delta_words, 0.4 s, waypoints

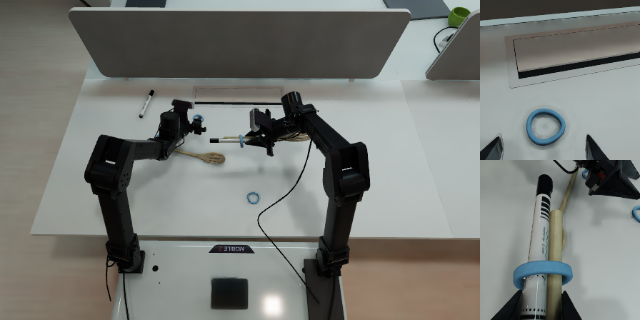R 29 828 533, -84 54 0, 1 1 100, 25. L -184 895 671, 27 46 85, 96 -8 -27, 57. Camera 966, 0 88 48, 100 0 0

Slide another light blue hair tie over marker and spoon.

R right 0 close 25 L right 14 down 61 away 47 cw 1 tipleft 5
